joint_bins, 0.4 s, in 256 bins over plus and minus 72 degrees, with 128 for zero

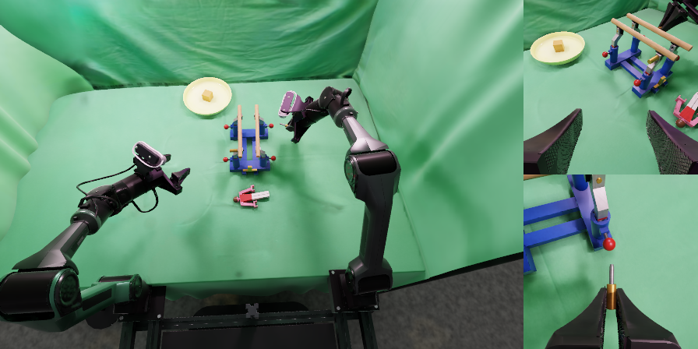R joints 4 124 -101 29 54 -79, 496 -161 89, 27 41 -87, 93 -36 12, 9. L joints 2 76 -31 81 -37 -62, 319 184 155, 67 -55 -50, -62 -78 1, 70. Camera -89 -36 883, 45 -2 -89, -3 -100 1

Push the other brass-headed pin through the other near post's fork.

141 96 176 139 98 91 0 128 128 128 128 128 128 178
